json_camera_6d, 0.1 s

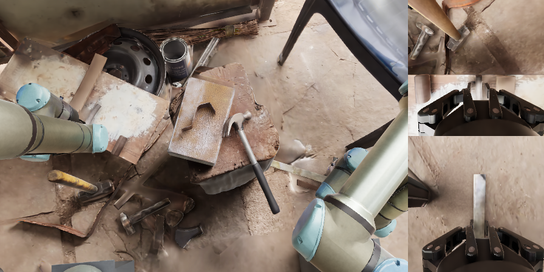R 468 167 1263, 5 32 95, -29 91 -29, 31. L -418 -28 1153, 8 23 97, -89 -43 17, 38. Camera 911, -3 -26 -97
{"right": {"position": [0.468, 0.167, 1.263], "rotation": [0.955, 0.261, -0.140, -0.292, 0.912, -0.289], "gripper": 0.031}, "left": {"position": [-0.418, -0.028, 1.153], "rotation": [-0.456, 0.874, -0.170, -0.887, -0.429, 0.171], "gripper": 0.038}}

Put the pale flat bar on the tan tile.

{"right": {"position": [0.468, 0.167, 1.263], "rotation": [0.956, 0.260, -0.139, -0.290, 0.912, -0.289], "gripper": 0.000}, "left": {"position": [-0.418, -0.028, 1.153], "rotation": [-0.455, 0.874, -0.171, -0.888, -0.428, 0.170], "gripper": 0.038}}
